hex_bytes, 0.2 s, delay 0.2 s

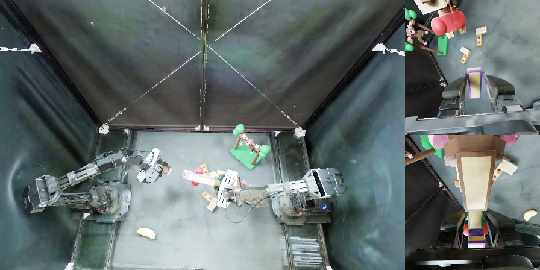R 82 999 268, -24 86 44, -31 36 -88, 31. L -148 999 325, 66 75 -3, -52 43 -74, 30. Camera 1241, 1 89 45, 100 -2 0

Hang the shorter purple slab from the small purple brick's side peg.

800800800800800800FFF9B37B279886894B72FFFF
